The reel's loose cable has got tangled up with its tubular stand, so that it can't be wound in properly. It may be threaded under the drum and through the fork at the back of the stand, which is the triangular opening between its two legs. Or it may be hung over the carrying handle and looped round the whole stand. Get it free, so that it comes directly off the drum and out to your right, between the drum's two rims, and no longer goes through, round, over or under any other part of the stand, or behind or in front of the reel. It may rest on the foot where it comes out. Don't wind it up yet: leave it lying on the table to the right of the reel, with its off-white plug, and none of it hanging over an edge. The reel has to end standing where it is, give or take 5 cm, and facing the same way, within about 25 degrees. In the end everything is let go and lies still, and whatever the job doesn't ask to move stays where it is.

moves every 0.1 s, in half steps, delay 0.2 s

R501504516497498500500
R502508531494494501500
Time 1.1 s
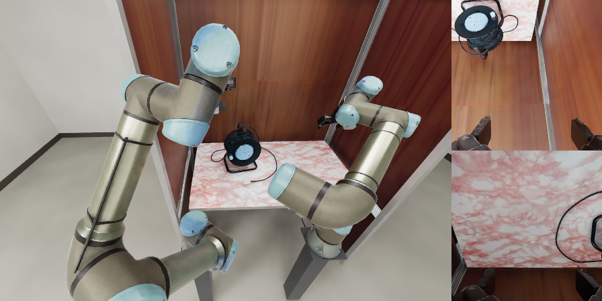C537 R631627463499587549400500498088 L485553403487550586401493489088

R503518570486488502489
R503526595479484502489
R495542619474480501481
R487550620476480499491
R474562618478480499484
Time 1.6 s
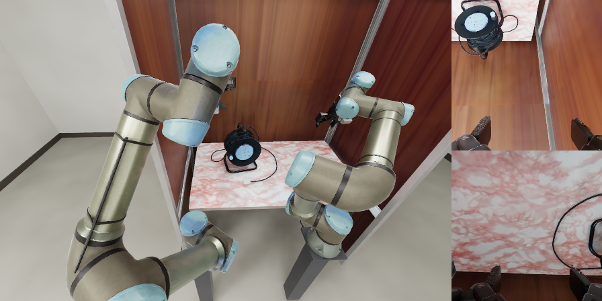C537 R631631476495592540400499490077 L485553403487550586401493489088

R468566616480482497492
R459574607481482496486
R453574602482482494493
R445580593482482494488
R440582593484484495494
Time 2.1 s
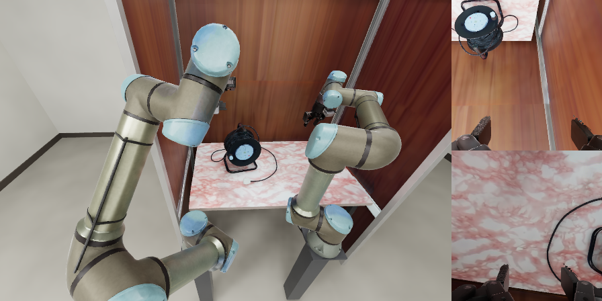C537 R625646502492597522403498476057 L485553403487550586401493489088

R436588585485486494489
R433590579486486492494
R429592571486484492489
R427594567486484492495
R430598563488486493490
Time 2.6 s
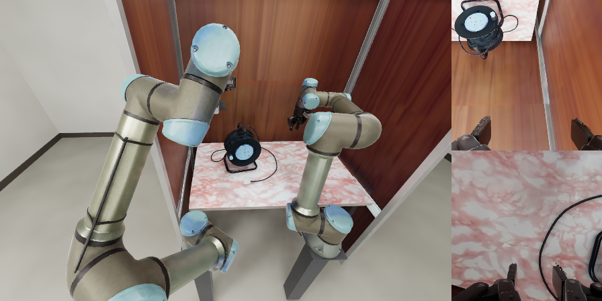C537 R611665521495600508407499464042 L485553403487550586401493489088

R435602563489486492495
R445608563494492495495
R449612564
R461618558
R466622555
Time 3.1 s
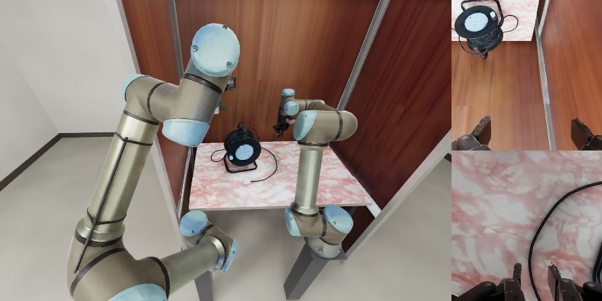C537 R595691537500600500411500455032 L485553403487550586401493489088

R478612539
R485600526
R494588511
R496588505
R498564499
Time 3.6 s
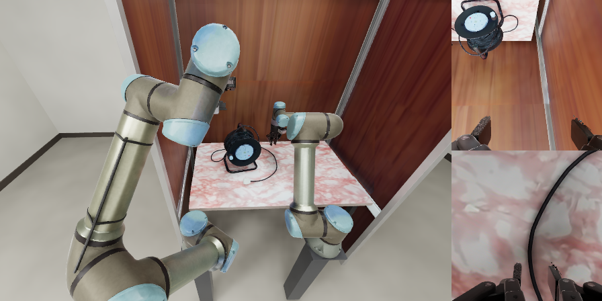C537 R590716545500600500411500455032 L485553403487550586401493489088

R498544499
R498520499
R499512502
hold
hold
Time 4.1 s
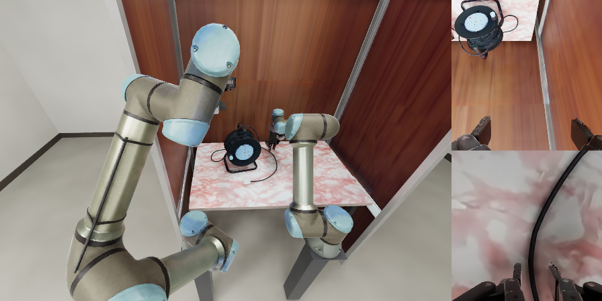C537 R590725545500600500411500455032 L485553403487550586401493489088

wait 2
R500502500500500500492
R500504500500500500492
R500506500500500500493
R498508499
R500506497
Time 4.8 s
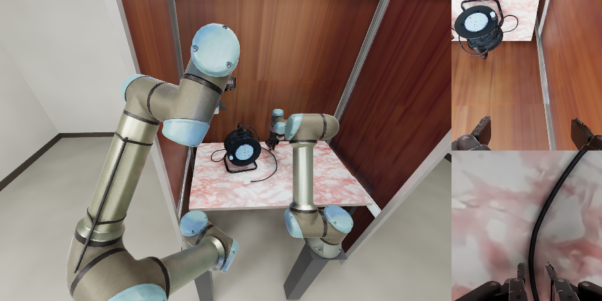C537 R590725546500600500411500455024 L485553403487550586401493489088

R500506497
R501508498
R500508500
R501508498
R501506498
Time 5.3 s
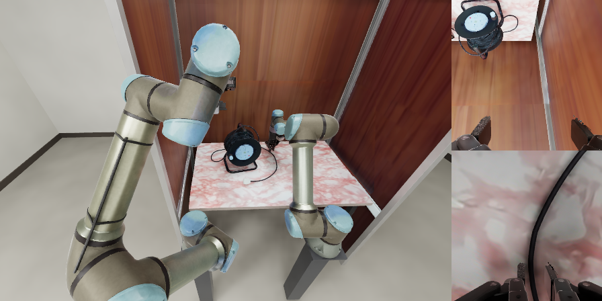C537 R590727546500600500411500455024 L485553403487550586401493489088

R501508498
R501508498
R501508498
R501506498
R501508498
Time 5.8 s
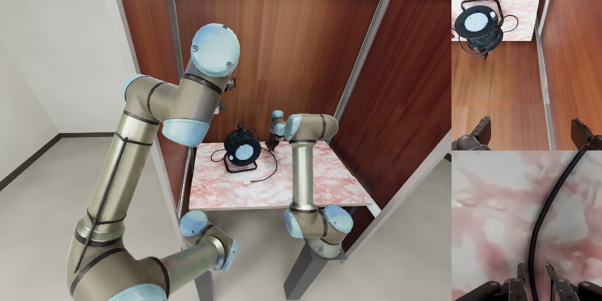C537 R590728546500600500411500455024 L485553403487550586401493489088

R501508498
R501508498
R501506498
R500506497
R501506498
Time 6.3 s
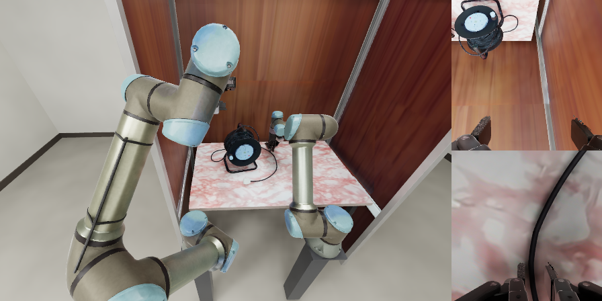C537 R590729546500600500411500455024 L485553403487550586401493489088

R501508498
R501506498
R501506498
R501506498
R501508498
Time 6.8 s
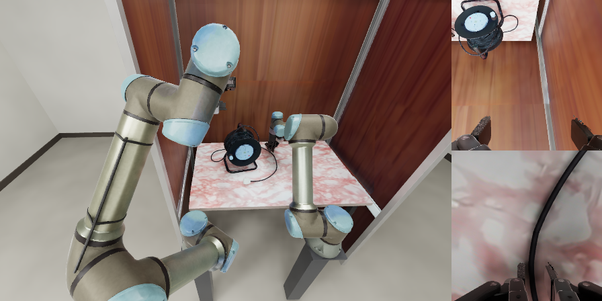C537 R590730546500600500411500455024 L485553403487550586401493489088

R501508498
R501508498
R501506498
R501506498
R501506498
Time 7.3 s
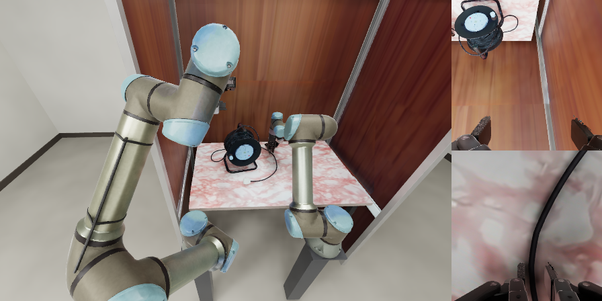C537 R590731546500600500411500455024 L485553403487550586401493489088

R501506498
R501506498
R501506498
R501506498
R501508498
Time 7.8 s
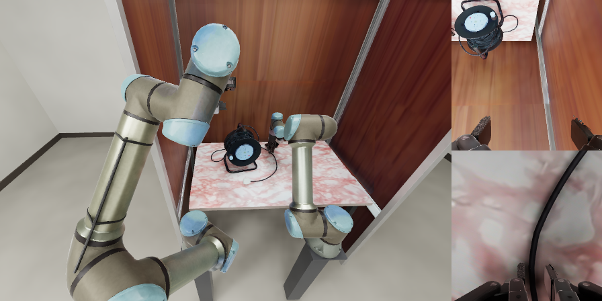C537 R590732546500600500411500455024 L485553403487550586401493489088

R501508498
R501508498
R501506498
R500506497
R500506497
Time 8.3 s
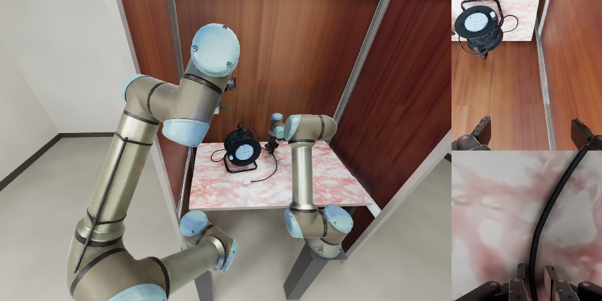C537 R590733546500600500411500455024 L485553403487550586401493489088

R501506498
R500500500
hold
R500498500
hold
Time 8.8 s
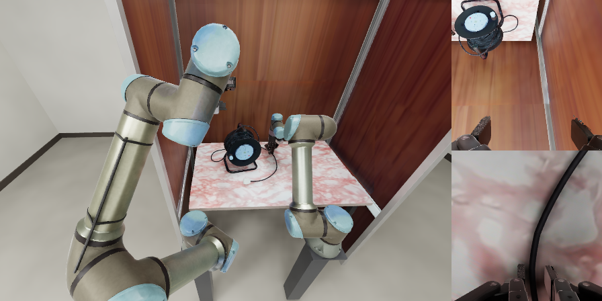C537 R590734546500600500411500455024 L485553403487550586401493489088

hold
R500500497500500500476
R500500497500500500476
R501500498500500500477
R500498500500500500493
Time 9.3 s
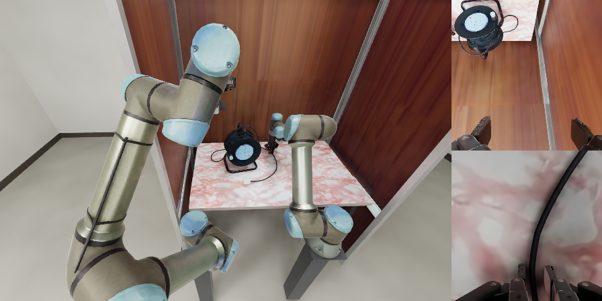C537 R590733546500600500411500455016 L485553403487550586401493489088

R500498500500500500494
R500498500500500500494
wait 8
R508484496506502502494
R513468492510504503494
R529430482520508507494
R538402473527512510494
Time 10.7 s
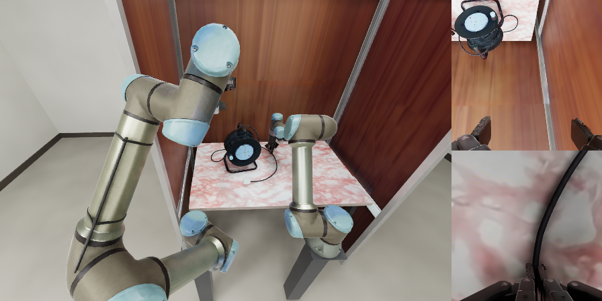C537 R590732545500600502410500456007 L485553403487550586401493489088

R548376466533516512494
R548372466536516512494
R550370467536516512494
R548370466538516513494
R543366470538516513494
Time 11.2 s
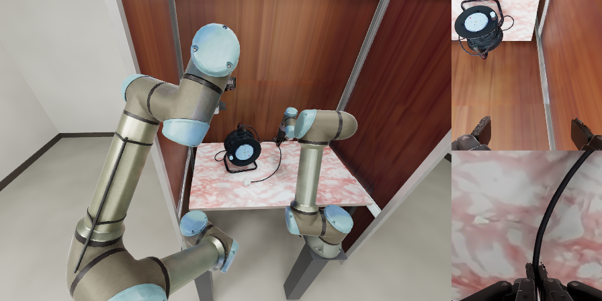C537 R600707539493597525406502465007 L485553403487550586401493489088

R536364472538516513494
R526358479538514513494
R519358482538512513494
R504356488539504512494
R497356490537498510494
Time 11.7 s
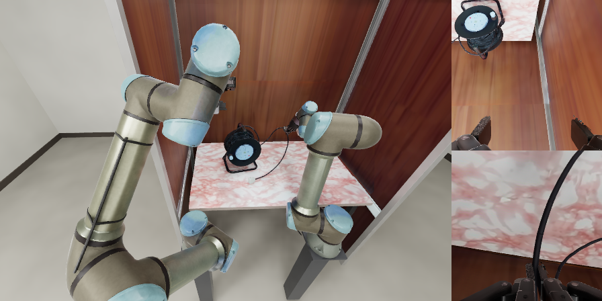C537 R608675533488583554403501478007 L485553403487550586401493489088

R484356498536494509494
R479358502536496509494
R470358507537496510494
R468356509538496509494
R464356511540496510494
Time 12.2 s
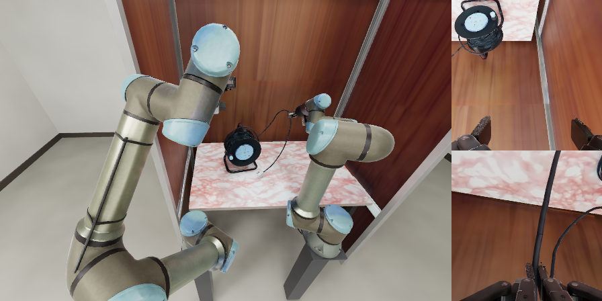C537 R606642532481563575403500476007 L485553403487550586401493489088

R460356510541496508494
R453360512536494509494
R449362511527494508494
R442366514520492507494
R435372516518492506494
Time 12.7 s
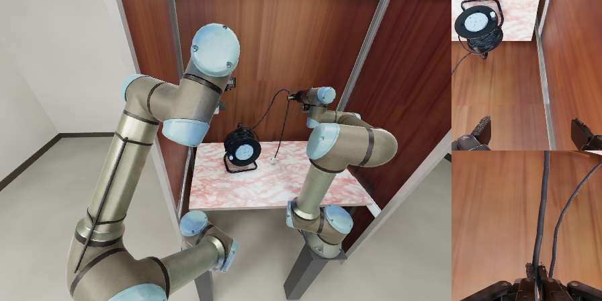C537 R597609534475536590404500473007 L485553403487550586401493489088

R433380519516492505494
R430388520516492505494
R448416516512494504494
R463444512509496504494
R484478508
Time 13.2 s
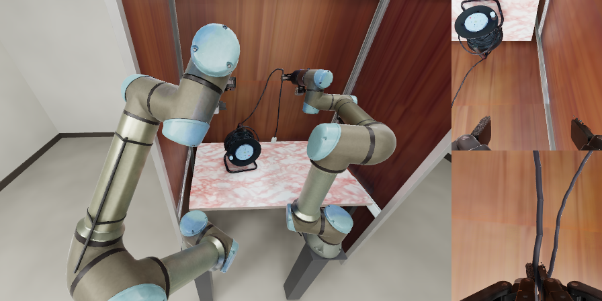C537 R582580538468522592405500467007 L485553403487550586401493489088

R492494504
R500504503
R500504503
R500504503
R500504503
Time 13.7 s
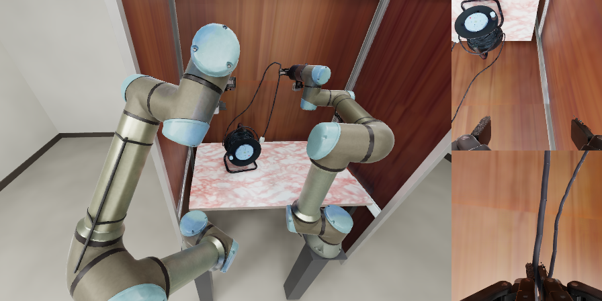C537 R579575539467519593406500466007 L485553403487550586401493489088

hold
hold
hold
hold
hold
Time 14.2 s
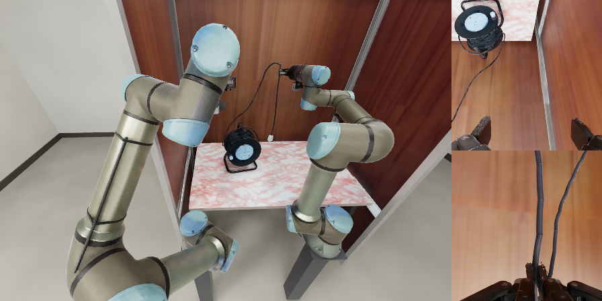C537 R579575539467519593406500466007 L485553403487550586401493489088

hold
hold
hold
hold
hold
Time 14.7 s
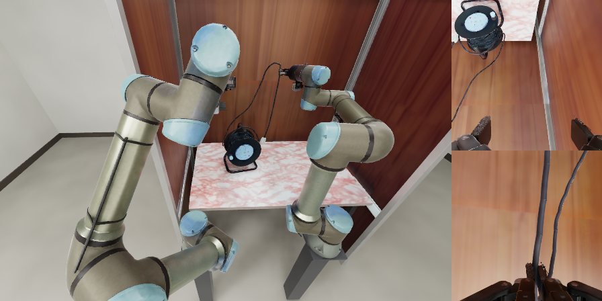C537 R579576539467519592406500466007 L485553403487550586401493489088

hold
hold
hold
hold
hold
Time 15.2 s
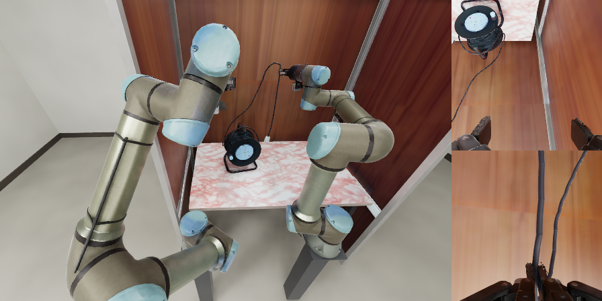C537 R579576539467519592406500466007 L485553403487550586401493489088

R492484501
R483468502504498501494
R462428507508496503494
R448402509514494505494
R434376508515492506494
R433376509515492506494
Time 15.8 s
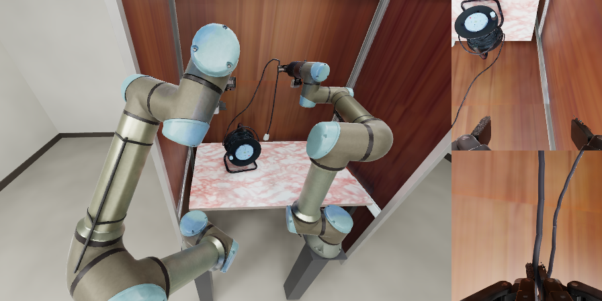C537 R574565540465514592407500464007 L485553403487550586401493489088

R426374505515492506494
R422378504515492506494
R412386494517492508494
R405392486517492508494
R393406472512484507494
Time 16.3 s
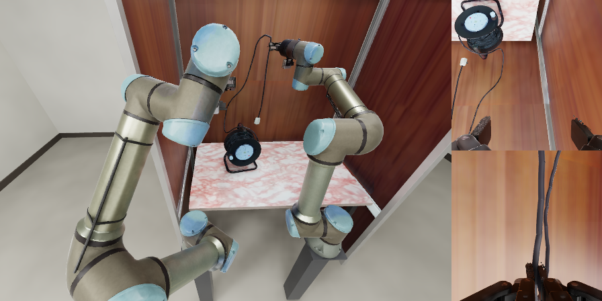C537 R559539541459502591409500459007 L485553403487550586401493489088

R388412466509476504494
R381430455505470504494
R377438450505470504494
R375450441505472504494
R375452441505474504494
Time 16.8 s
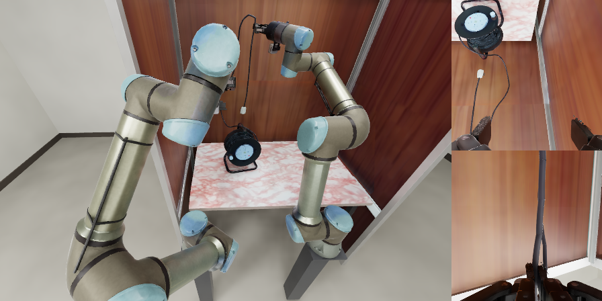C537 R534519534445492583417500445007 L485553403487550586401493489088

R377458440505474504494
R382458444505474504494
R412470457503480502494
R438478469502488501494
R474492485
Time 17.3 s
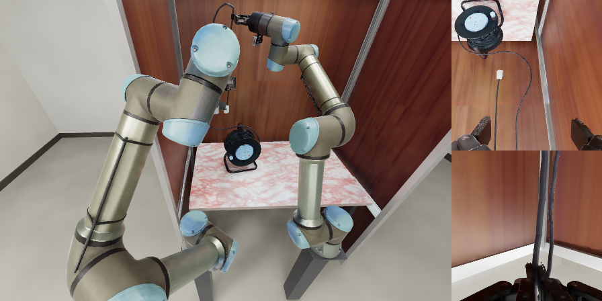C537 R506509521429487570430500429007 L485553403487550586401493489088

R488494493
hold
hold
hold
hold
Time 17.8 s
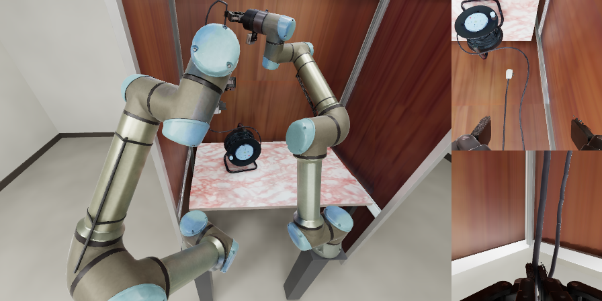C537 R501507519427487567433500426007 L485553403487550586401493489088

hold
hold
hold
hold
hold
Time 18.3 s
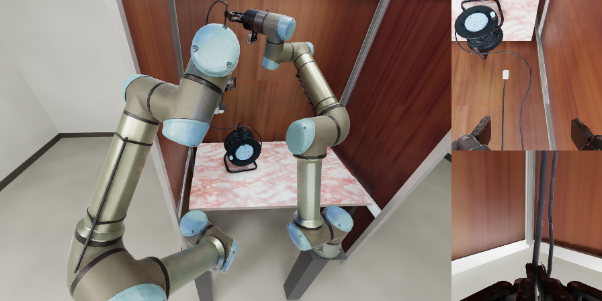C537 R501507519427487567433500426007 L485553403487550586401493489088

hold
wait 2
R516498495
R532496491
R572488477502502501494
R599480465
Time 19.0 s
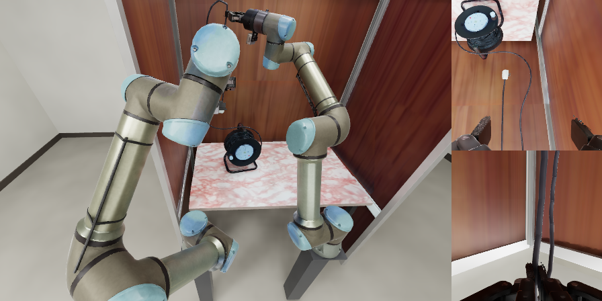C537 R502507519427487567432500426007 L485553403487550586401493489088

R629478462502502504494
R633478463502502504494
R639482475502504504494
R639484485502506501494
R642488501502516501494
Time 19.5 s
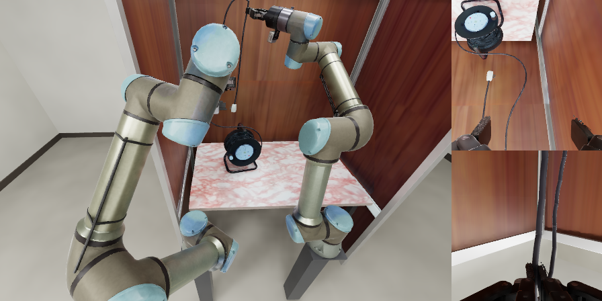C537 R527504513428485568431499428007 L485553403487550586401493489088

R641490509500522500494
R639492515500526500494
R640494520500524500494
R638496526500524500494
R637496528501524498494
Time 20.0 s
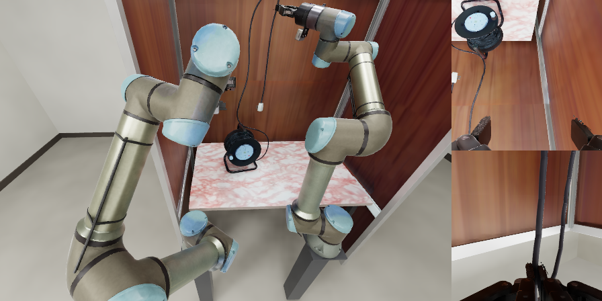C537 R560502514439485578421499438007 L485553403487550586401493489088

R637496528501522498494
R638496526501522498494
R637496528502522501494
R637498531500522500494
R637498531502524501494
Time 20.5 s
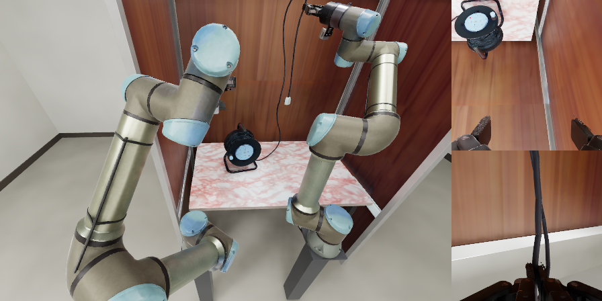C537 R592501521455484588411500454007 L485553403487550586401493489088

R640498530500528500494
R639500532502532501494
R640498530500532500494
R639498532500530500494
R642498531500530500494
